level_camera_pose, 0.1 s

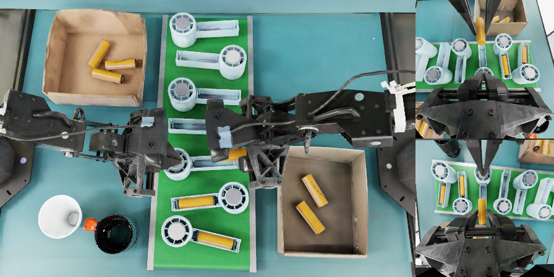R 53 652 157, -38 93 -2, -8 0 100, 20. L -70 684 152, 67 74 -2, -2 0 -100, 0. Camera 781, -1 96 27, 100 1 0
R513663289462593498492500600020 L483671288567574498498500400000

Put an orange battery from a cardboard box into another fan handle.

R510666289460592497493500600000 L481673288565576498498500400000
